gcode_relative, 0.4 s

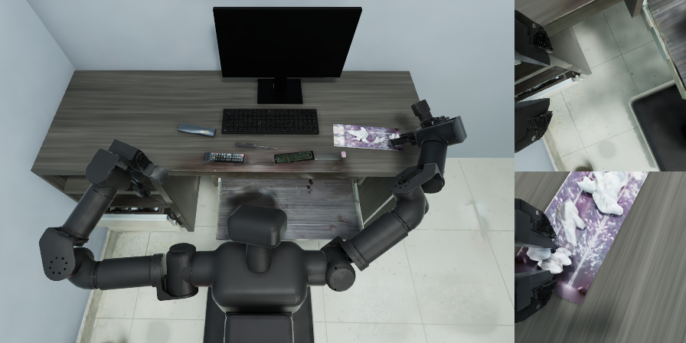R 563 -598 139, 45 20 -87, 42 -91 1, 28. L 320 408 173, 0 0 -100, -91 42 0, 45. Camera -148 3 1159, 48 0 -88, 0 -100 0

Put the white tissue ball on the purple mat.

T1 G91 G1 X0.4 Y-0.3 Z-4.5 A0.0 B-0.4 C0.0 S41.8
T2 G91 G1 X0.0 Y0.0 Z0.0 A0.0 B0.0 C0.0 S45.4
